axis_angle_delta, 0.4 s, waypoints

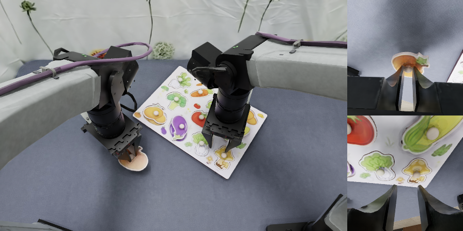R 215 -73 52, 0 -10 -99, -42 -90 9, 32. L 199 140 59, 0 0 -100, 70 -71 0, 13. Camera -8 72 584, 50 -7 -86, -7 -100 4

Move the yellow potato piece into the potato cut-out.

right position: 10.5 12.7 0.6; rotation: 0.34 -0.09 -0.94 12.5; gripper: 3.3
left position: 0.0 0.0 0.0; gripper: 0.0
